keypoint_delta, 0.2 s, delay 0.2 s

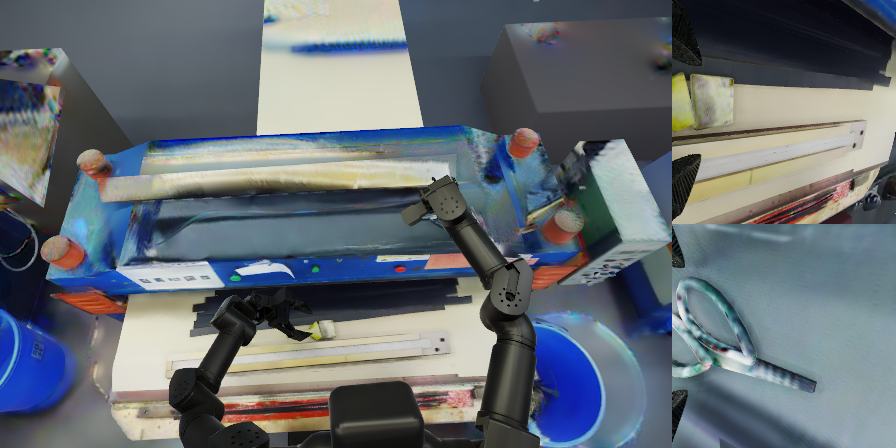R 363 1110 598, 39 91 15, -34 -1 94, 95. L -102 1371 319, 76 64 -10, 6 -22 -97, 75. Camera 1450, -1 89 46, 100 1 0

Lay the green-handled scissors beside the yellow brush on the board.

R499510499500500504503501496 L500500500500499495500501504
